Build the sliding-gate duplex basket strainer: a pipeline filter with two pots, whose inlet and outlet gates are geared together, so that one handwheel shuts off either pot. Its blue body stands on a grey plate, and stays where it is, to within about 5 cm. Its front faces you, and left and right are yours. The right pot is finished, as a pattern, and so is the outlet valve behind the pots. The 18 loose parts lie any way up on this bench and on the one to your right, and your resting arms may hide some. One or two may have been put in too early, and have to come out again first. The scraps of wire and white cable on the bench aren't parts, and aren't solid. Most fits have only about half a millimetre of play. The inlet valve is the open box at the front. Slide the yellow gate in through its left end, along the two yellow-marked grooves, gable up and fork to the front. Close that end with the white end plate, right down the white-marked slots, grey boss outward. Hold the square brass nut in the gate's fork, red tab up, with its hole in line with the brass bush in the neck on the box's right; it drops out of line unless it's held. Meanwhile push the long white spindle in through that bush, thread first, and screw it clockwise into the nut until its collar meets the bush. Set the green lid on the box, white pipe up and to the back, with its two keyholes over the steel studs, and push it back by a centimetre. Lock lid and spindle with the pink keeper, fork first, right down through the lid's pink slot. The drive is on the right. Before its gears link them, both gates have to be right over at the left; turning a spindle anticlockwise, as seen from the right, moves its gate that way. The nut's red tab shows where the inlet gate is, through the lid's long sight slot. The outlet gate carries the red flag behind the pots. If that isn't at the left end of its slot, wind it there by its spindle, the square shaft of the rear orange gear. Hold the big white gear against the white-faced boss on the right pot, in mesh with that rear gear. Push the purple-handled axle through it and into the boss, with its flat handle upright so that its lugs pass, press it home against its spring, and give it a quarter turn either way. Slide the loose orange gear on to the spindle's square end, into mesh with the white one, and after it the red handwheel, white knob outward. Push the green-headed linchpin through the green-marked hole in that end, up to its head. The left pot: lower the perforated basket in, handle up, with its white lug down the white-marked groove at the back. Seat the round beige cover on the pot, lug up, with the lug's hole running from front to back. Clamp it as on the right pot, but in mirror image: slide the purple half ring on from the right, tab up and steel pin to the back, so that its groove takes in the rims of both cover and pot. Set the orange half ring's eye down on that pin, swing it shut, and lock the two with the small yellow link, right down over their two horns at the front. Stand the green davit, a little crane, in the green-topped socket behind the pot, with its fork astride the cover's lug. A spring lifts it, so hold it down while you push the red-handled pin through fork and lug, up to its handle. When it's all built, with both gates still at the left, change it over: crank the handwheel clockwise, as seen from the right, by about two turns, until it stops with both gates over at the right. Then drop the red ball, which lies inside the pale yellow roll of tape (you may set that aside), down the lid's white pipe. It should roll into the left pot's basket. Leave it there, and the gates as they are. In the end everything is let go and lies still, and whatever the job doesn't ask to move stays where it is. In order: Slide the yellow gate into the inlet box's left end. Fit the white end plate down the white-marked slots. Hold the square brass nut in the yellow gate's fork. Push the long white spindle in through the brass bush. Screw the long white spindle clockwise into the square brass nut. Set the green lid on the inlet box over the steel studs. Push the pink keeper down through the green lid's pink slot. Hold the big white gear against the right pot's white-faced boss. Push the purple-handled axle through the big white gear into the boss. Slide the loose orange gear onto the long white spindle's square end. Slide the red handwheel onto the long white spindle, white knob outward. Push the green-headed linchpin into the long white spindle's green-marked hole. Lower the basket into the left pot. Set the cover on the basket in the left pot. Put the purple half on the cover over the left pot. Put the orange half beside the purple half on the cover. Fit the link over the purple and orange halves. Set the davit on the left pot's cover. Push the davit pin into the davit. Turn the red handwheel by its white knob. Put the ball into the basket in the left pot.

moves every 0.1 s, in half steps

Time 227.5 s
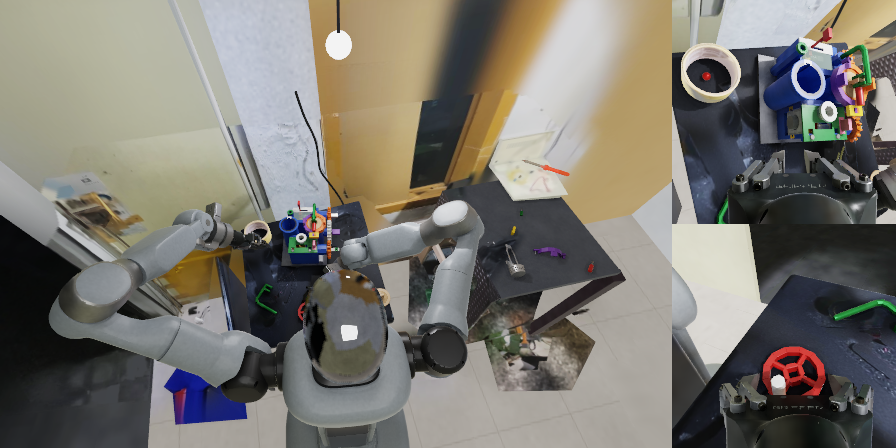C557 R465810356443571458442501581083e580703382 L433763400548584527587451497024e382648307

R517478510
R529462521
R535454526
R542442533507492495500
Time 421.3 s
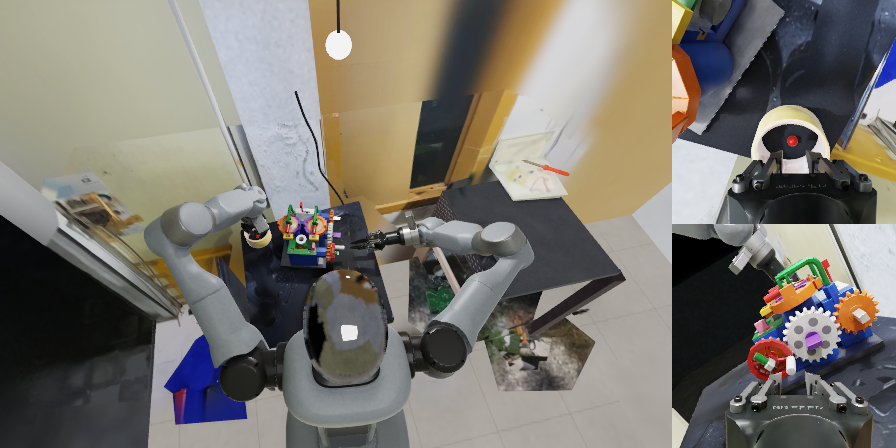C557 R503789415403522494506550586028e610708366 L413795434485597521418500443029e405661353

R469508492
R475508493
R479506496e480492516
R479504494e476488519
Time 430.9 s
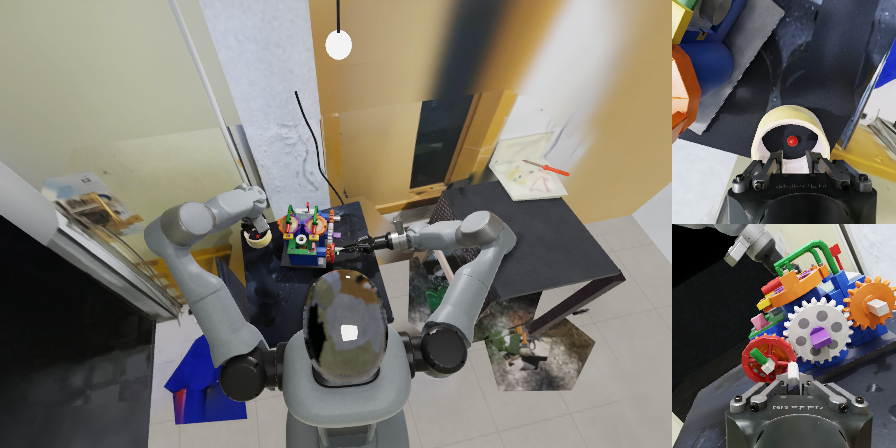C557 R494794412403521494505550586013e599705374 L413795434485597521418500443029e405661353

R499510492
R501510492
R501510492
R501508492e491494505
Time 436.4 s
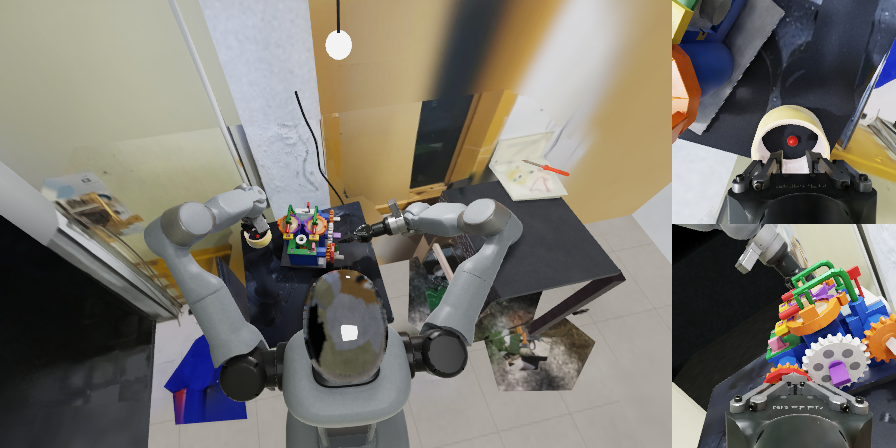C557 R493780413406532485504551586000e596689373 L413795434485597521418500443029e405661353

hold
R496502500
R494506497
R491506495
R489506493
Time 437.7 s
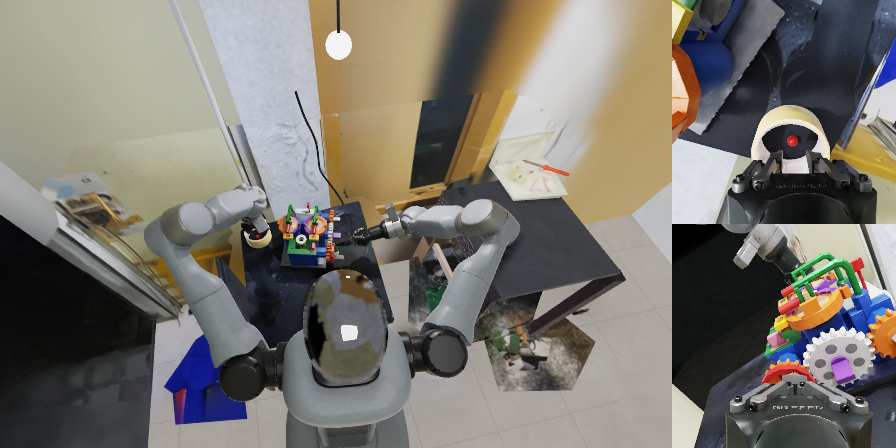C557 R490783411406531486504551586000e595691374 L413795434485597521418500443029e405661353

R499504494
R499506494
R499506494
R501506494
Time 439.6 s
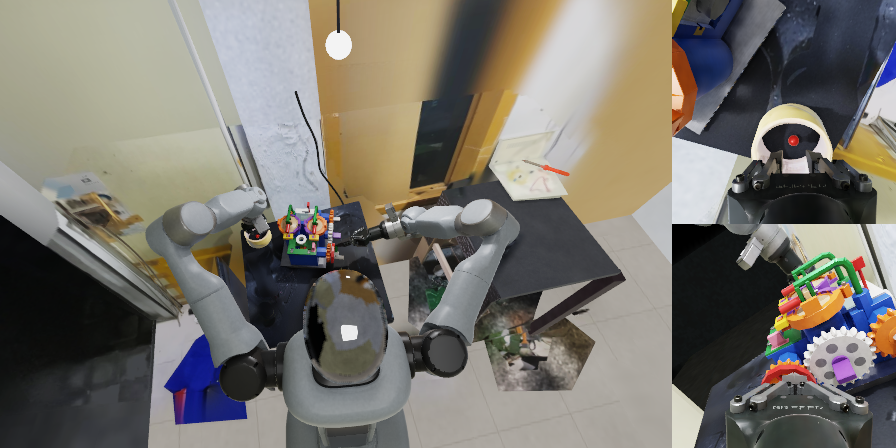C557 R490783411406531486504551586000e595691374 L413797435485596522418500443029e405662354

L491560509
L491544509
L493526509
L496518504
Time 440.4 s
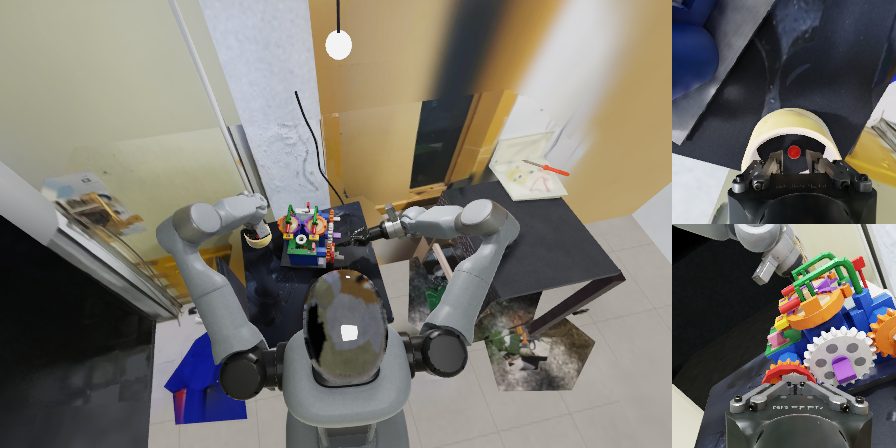C557 R490783411406531486504551586000e595691374 L411808437485597521418500443029e406670359

L498504500498500500471
L500502500500500500471
L500500500500500500482
L500500498500500500486
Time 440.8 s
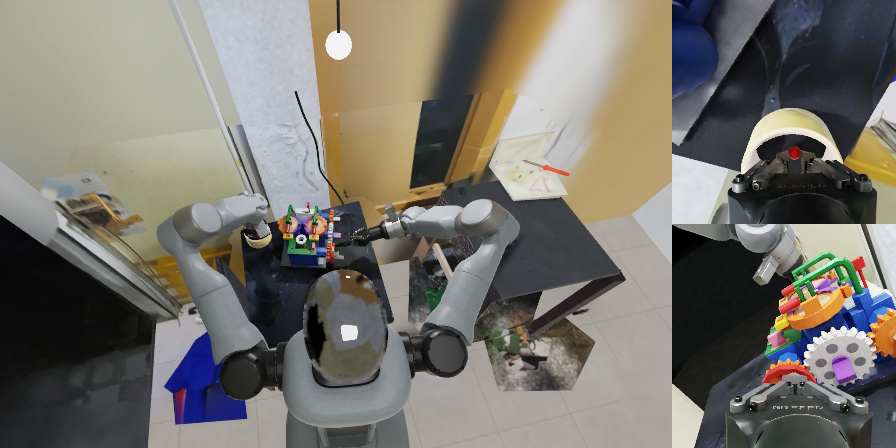C557 R490783411406531486504551586000e595691374 L411809437485597521418500443015e406670360

L500500500500500500486
L500500500500500500486
L500492500
L500482500
L500444500
L500412498
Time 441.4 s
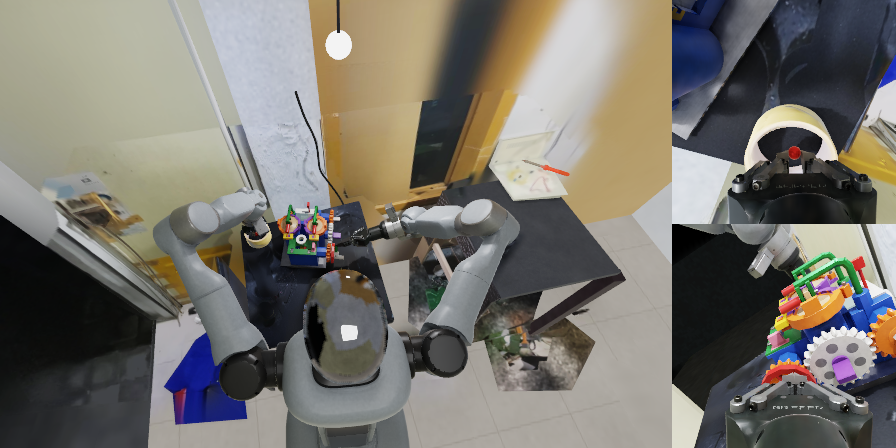C557 R490783411406531486504551586000e595691374 L411801437485597521418500443015e406667358

L498438502
L500484500
L501506494
L500504496
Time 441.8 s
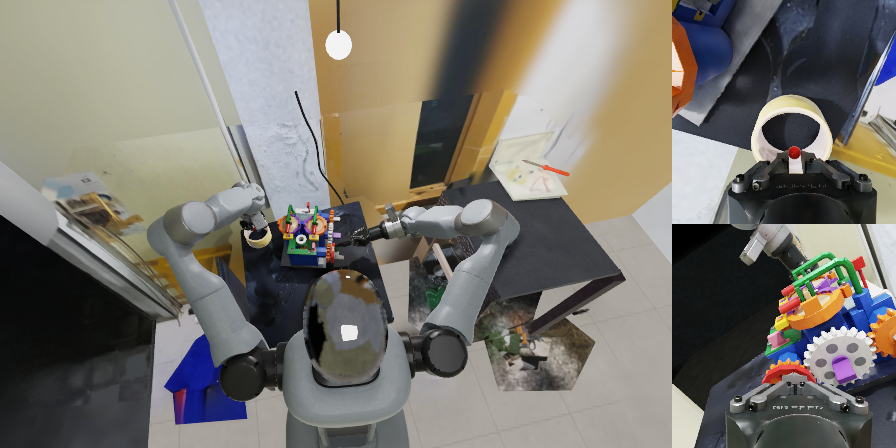C557 R490783411406531486504551586000e595691374 L411796437485597521418500443015e405662354

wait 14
L504480481500502500490
L506462465500506500490
L516446460500508500490
L523446455500508500490
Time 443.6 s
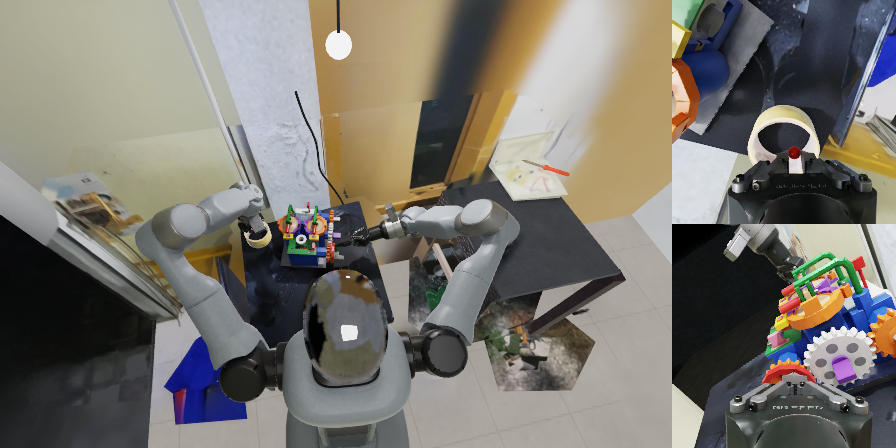C557 R490783411406531486504551586000e595691374 L413789430486597521416500446015e403656348

L525448457500508500490
L527450459500508500490
L536450462500508500490
L538450465500508498490
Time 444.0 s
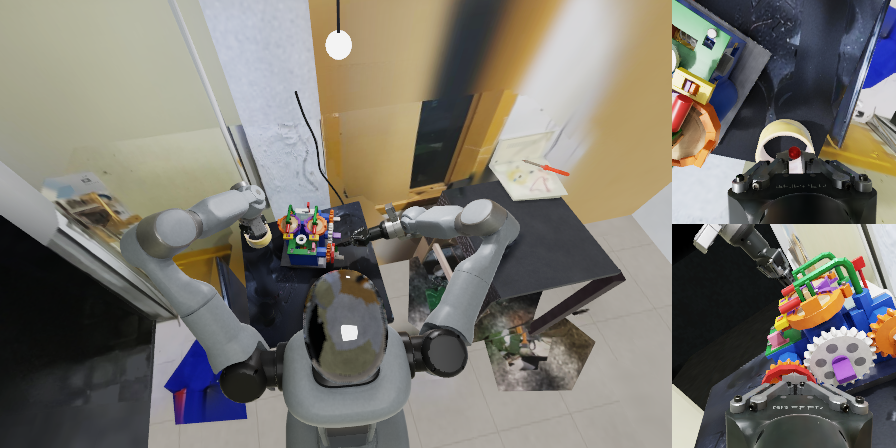C557 R490783411406531486504551586000e595691374 L418779422487597522413499450015e403648339

L545450469502510498490
L549450472502510500490
L551454474500510500490
R507494505 L556456477500510500490
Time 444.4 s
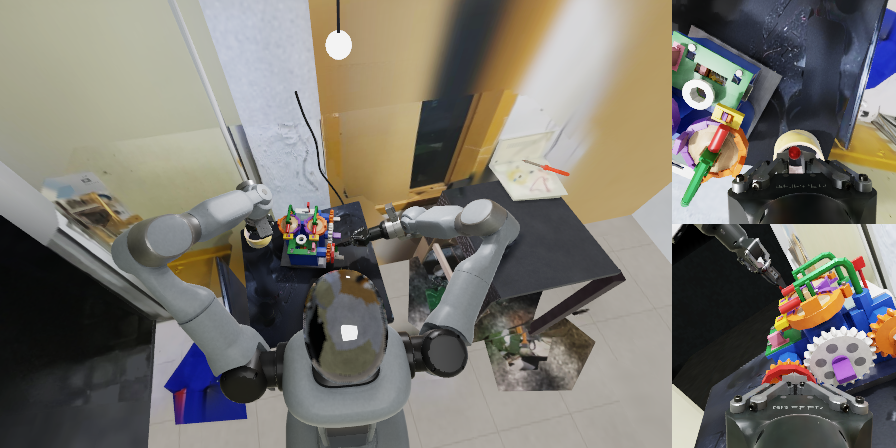C557 R490783411406531485504551586000e595691374 L428769416489597522410500456015e404642333

R513488511 L558458481502510500490
R516484516 L560458483502510500490
R535472524 L561464485500510500490
R554462530 L565470490502512500490
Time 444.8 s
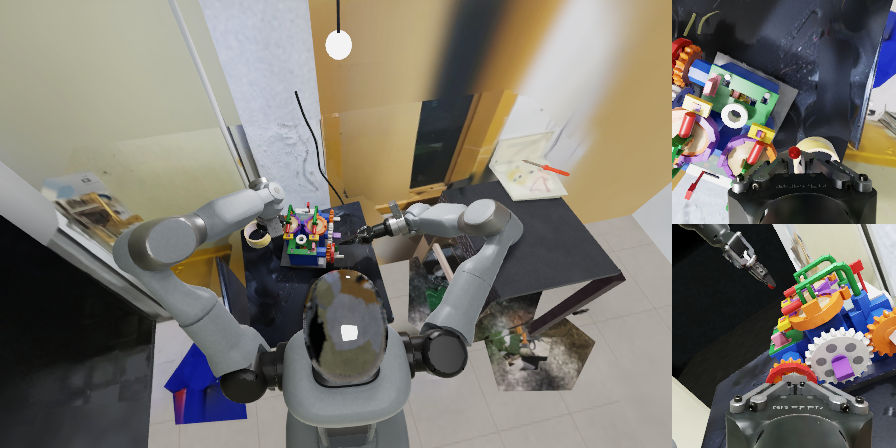C557 R495780412407532484503552585000e597689372 L440762412491597523408500462015e409638330

R563460537504504502500 L568472492502512500490
R550450514503502506500 L570486496502514502490
R535442492501498510500 L571498504502514502490
R524446483499496512500 L565506503500514500490
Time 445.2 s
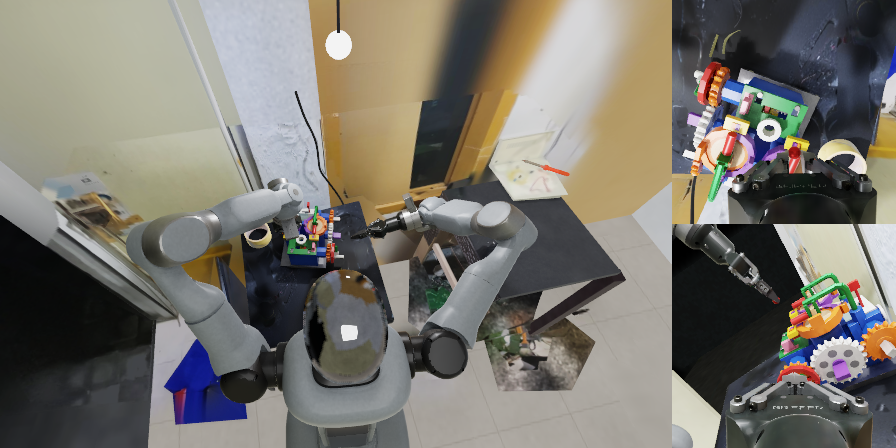C557 R505771412406528483500552585000e603687368 L453761411492597524404499471015e415637332

R515464490499498508500 L541502503500508498490e498512520
R515474492501500506500 L521514510502506498490e487520524
R517474488501498506500e528504479 L516526512502506500490
R517476490501498506500e528508479 L515528508500506500490
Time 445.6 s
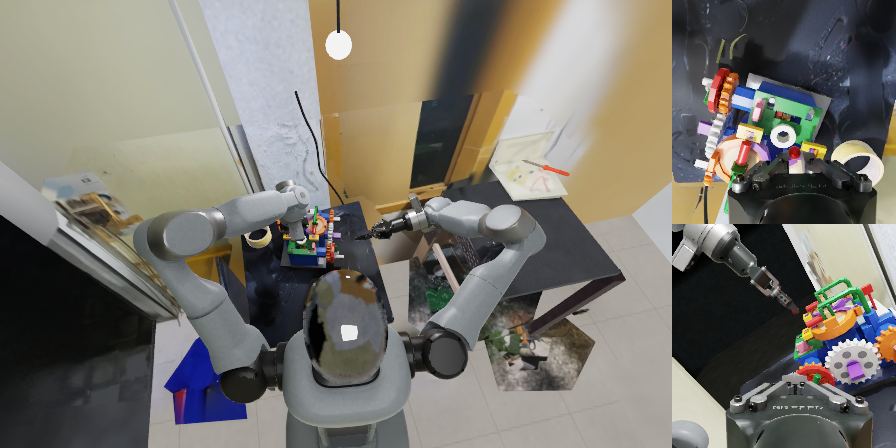C557 R508767408405524480496553585000e607686364 L458765412493597524403500475015e414639336

R511476495501500506500 L513520509500506500490e492518521
R509482495 L509514509e486518520
R510484497502500504500 L511512507500504498490
R508486497 L509508507
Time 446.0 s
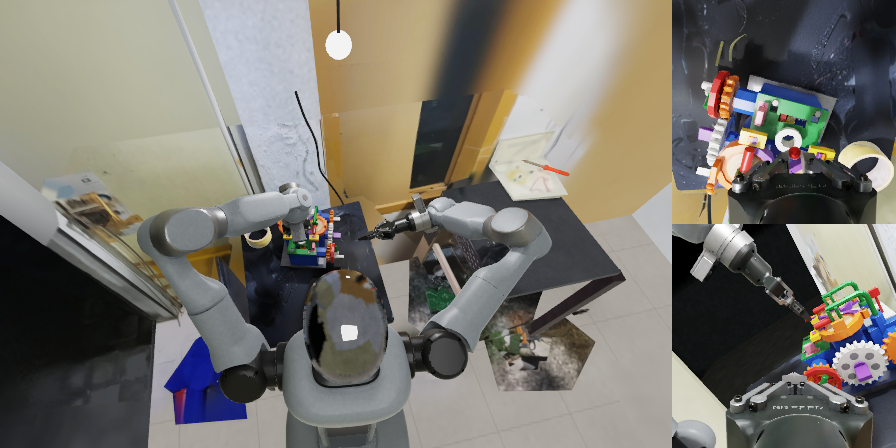C557 R510764406405523479494553584000e610687362 L459768413494597524402499478015e413642340

R506488499500500504500 L507508507
R506486499 L507506507502502500490
R506488501e518510486 L507506507
R506488501e520512486 L509508505502504500490e489514511
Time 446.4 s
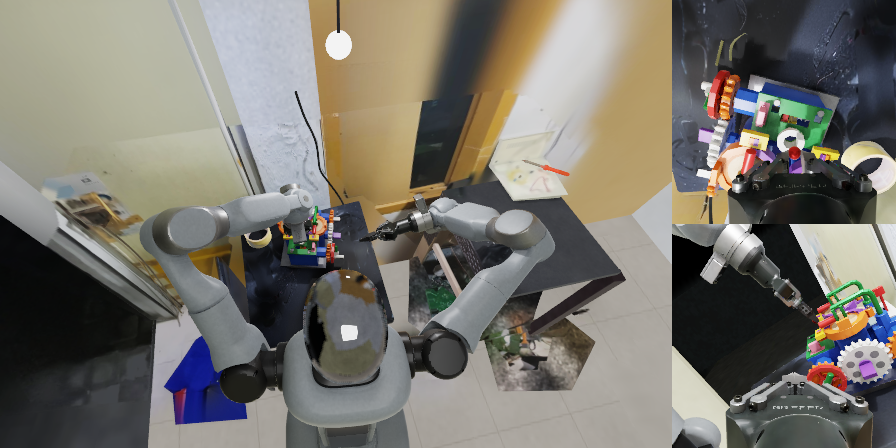C557 R511763405405522478493554584000e611687361 L459770414494597524402500479015e414643341

R503488506 L506504503e487512508
R501492506 L504500502
R499494506 L504498502
R499494506 L502498502
R498496504 L502498502
R498496504 L502498502
R501496506 L502498502
R501496506 L502498502
R501496506 L504498502
R500496504 L502498502
R500496504
R500496504
R498496504
R498496504
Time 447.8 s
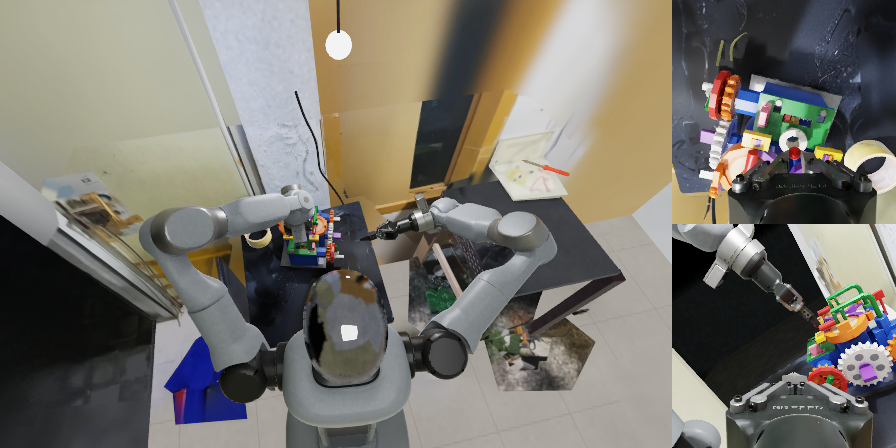C557 R512762405405521479493553584000e613688360 L460770414495597525402500481015e412645342

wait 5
R500500502500500502540 L500504500
R500500500500500502540 L500508500
R502502498500500500540 L502512500
R502502496500500500533 L500514498
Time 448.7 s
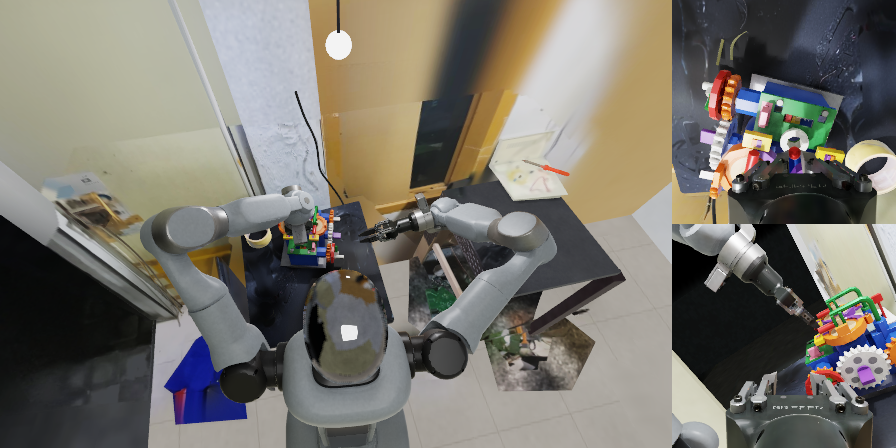C557 R512762406404520479493553585045e613688360 L461771415495597526402500481015e412645343

R500502496500500500520 L498514498
R500502498500500500510 L498514498
L500514498e491514511
Re507512495 L500514498e489516511
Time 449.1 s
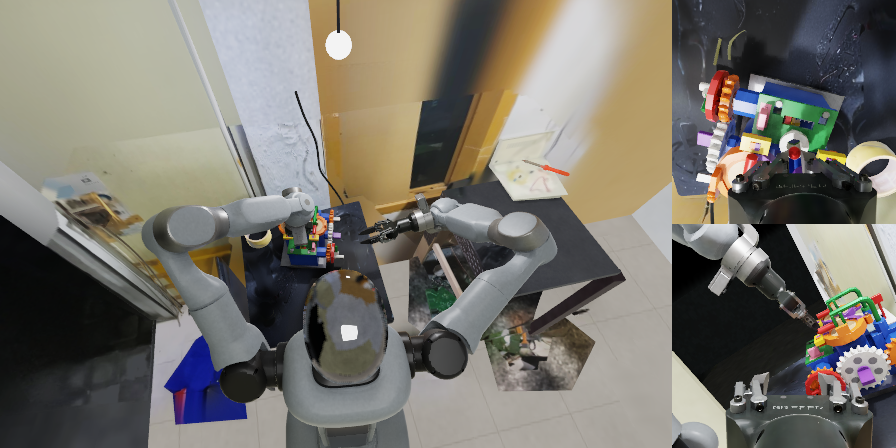C557 R511762406404521480493552585060e613688359 L460774415495597526402500481015e412647344

Re509514495 L500512498
L500508498
R500502496 L500504498
R502504496
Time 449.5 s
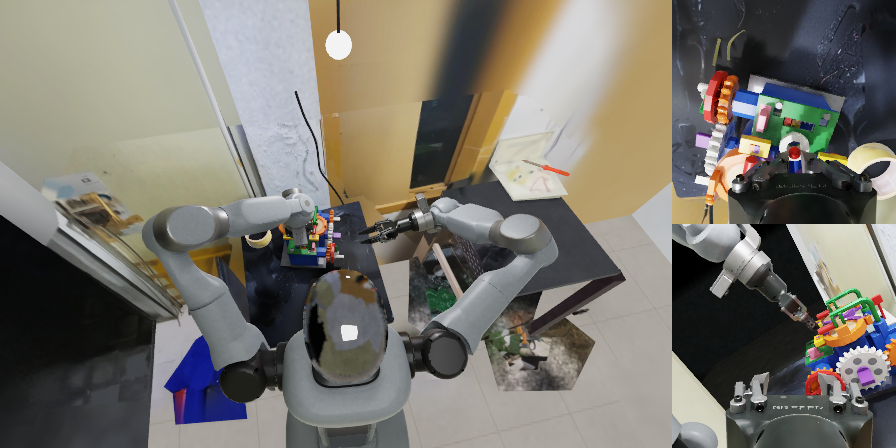C557 R511762406404520480493552585060e614689359 L460775415495597525402500481015e411648345

R502504496
R500502496
R500502496
R500504496
R500504498
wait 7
L500500500500500500514
L500500500500500500508
L500500500500500500505
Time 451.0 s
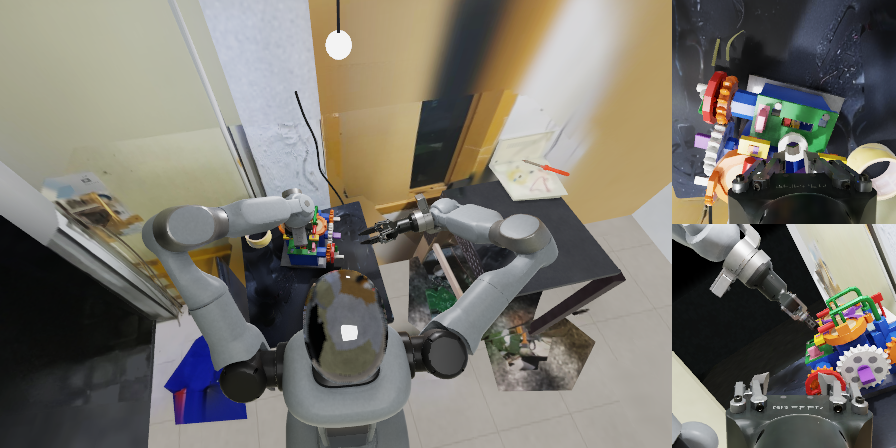C557 R511762406404520480493552585060e614690359 L460775415495597525402500481022e411648345

hold
hold
hold
L502486496
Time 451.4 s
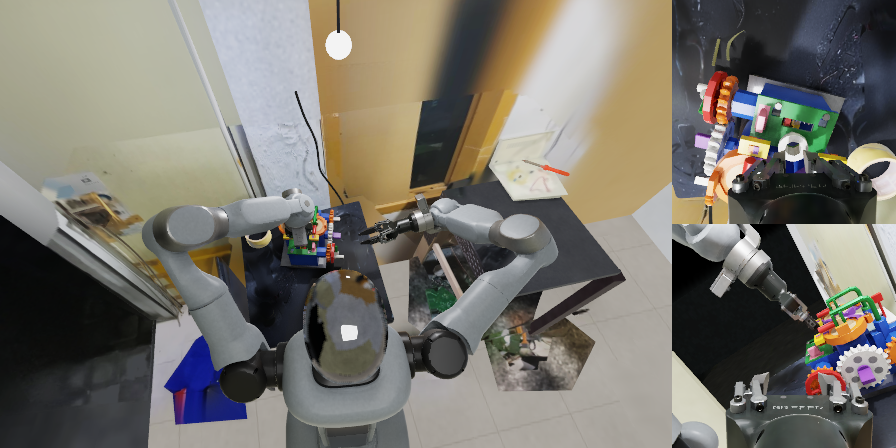C557 R511762406404520480493552585060e614690359 L460775414495597525402500480022e411647344

L503472492
L503450490
L500438486
L482422486510502501500
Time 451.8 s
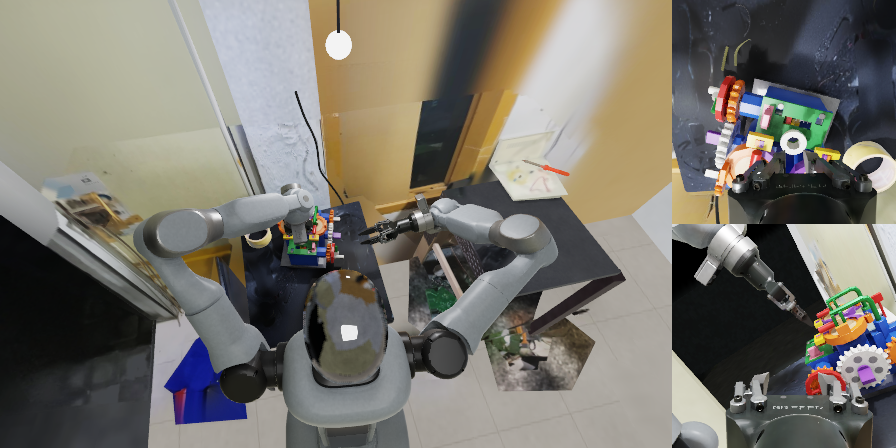C557 R511762406404520480493552585060e614690359 L461764412495596526402501481022e408644338

L464416486516502500500
L454418481516502500500
L447422478516502500500
L443424476516502500500
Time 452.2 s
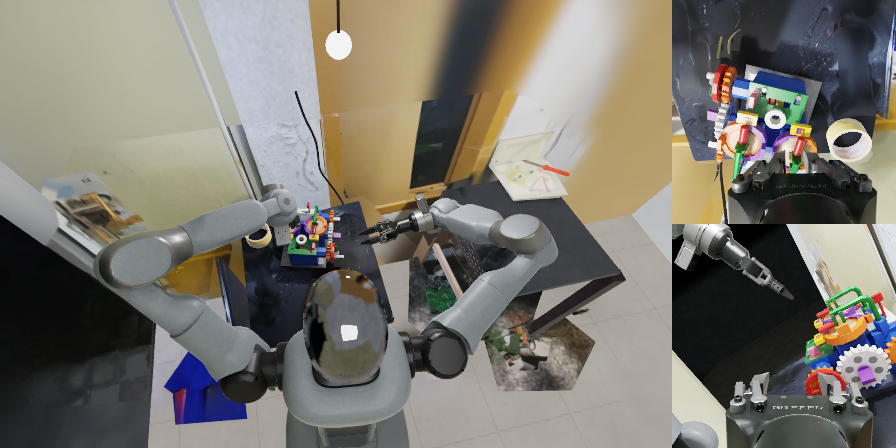C557 R511762406404520480493552585060e614690359 L453749409497593536402504482022e399640322

L443426474516502500500
L440430473516502500500
L438432473518502500500
L432440470514502500500
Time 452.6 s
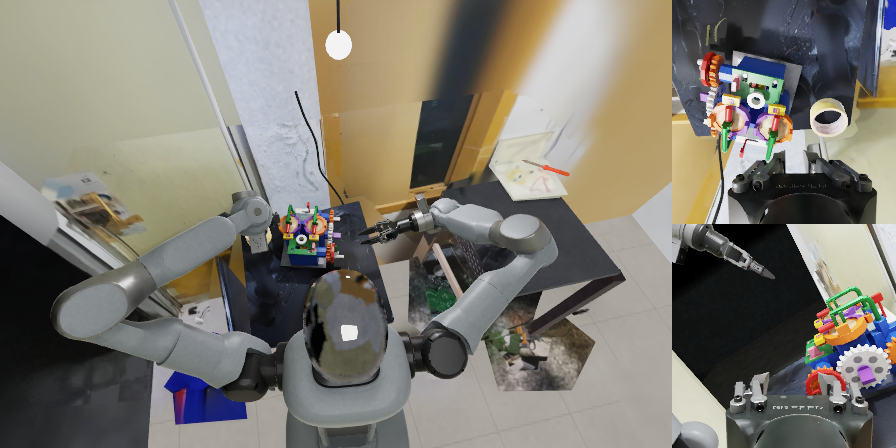C557 R511762406404520480493552585060e614690359 L439733403498587548401506485022e384645301

L428448468510502501500
L454472483506500501500
L485492496
L496500498
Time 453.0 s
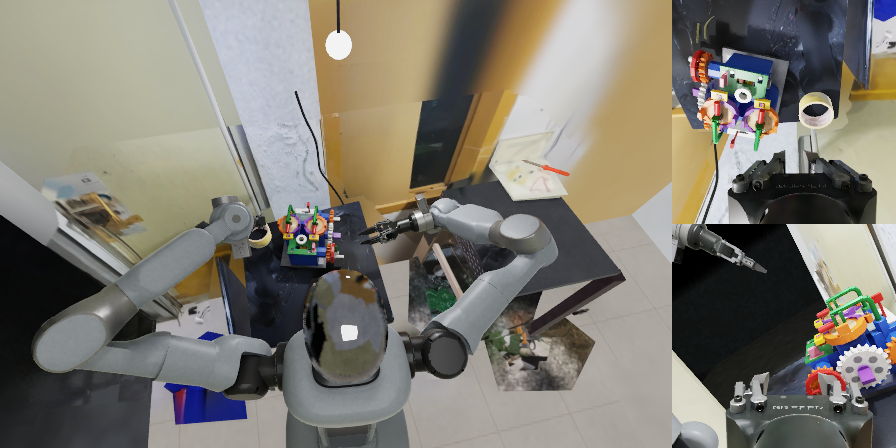C557 R511762406404520480493552585060e614690359 L432728400499586551401507486022e377652291

L496498498
L496498500
L496498500
L496498500
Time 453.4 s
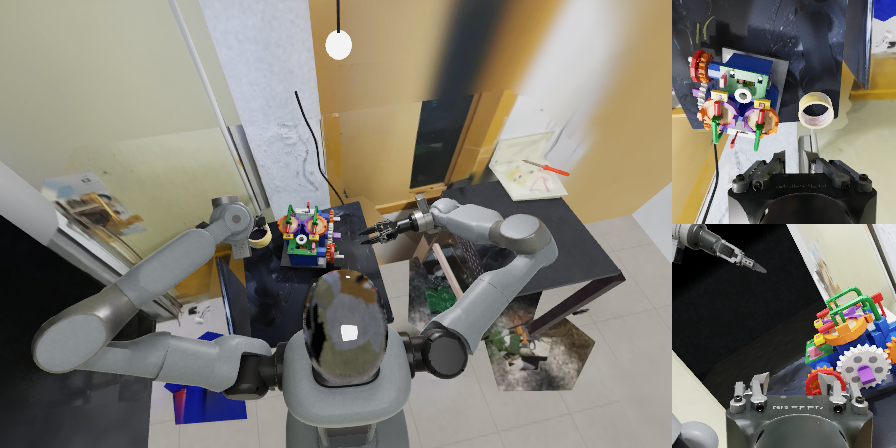C557 R511762406404520480493552585060e614690359 L432728400499586551401507486022e377652291

L496500500
L496500500
L496498500
L494498501
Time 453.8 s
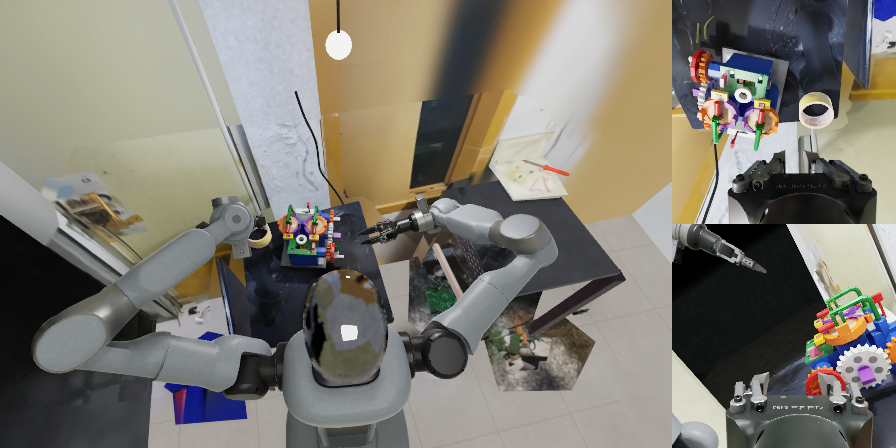C557 R511762406404520480493552585060e614690359 L432728400499586551401507486022e377652291

L494498501
L496498500
L496498500
L494498501
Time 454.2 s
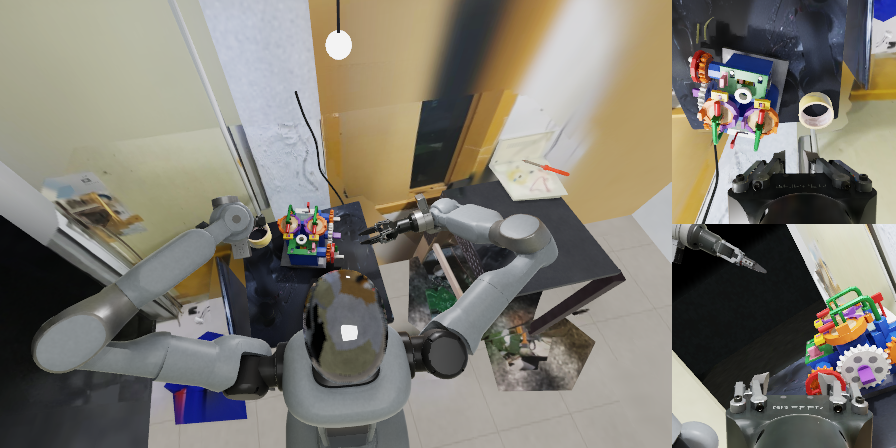C557 R511762406404520480493553585060e614690359 L432728400499586551401507486022e377652291

L494498501
L496498500
L496498500
L496498500
L496498500
L496498500
L496498500
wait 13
done
